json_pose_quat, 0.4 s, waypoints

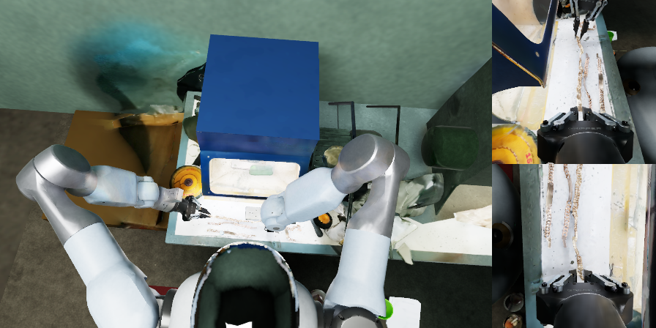R 339 -78 29, 17 0 -99, 99 0 17, 13. L 342 146 29, 0 -64 -77, -100 1 -1, 10. Camera 17 8 1299, 39 1 -92, 7 -100 2
{"right": {"position": [0.339, -0.078, 0.029], "rotation": [0.060, 0.705, 0.705, 0.058], "gripper": 0.013}, "left": {"position": [0.342, 0.146, 0.029], "rotation": [0.240, 0.662, -0.668, 0.242], "gripper": 0.010}}

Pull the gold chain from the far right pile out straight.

{"right": {"position": [0.341, -0.079, 0.014], "rotation": [0.059, 0.706, 0.703, 0.061], "gripper": 0.001}, "left": {"position": [0.342, 0.149, 0.014], "rotation": [0.239, 0.661, -0.668, 0.242], "gripper": 0.004}}
